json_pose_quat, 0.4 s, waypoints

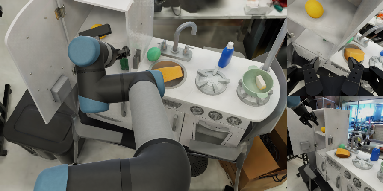R 695 200 338, 61 -14 -78, 16 -94 30, 60. Camera -8 61 1138, 57 3 -82, 6 -100 0
{"arm": {"position": [0.695, 0.200, 0.338], "rotation": [0.120, 0.934, 0.126, 0.313], "gripper": 0.060}}

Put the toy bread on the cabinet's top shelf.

{"arm": {"position": [0.755, 0.061, 0.306], "rotation": [0.148, 0.948, 0.142, 0.243]}}
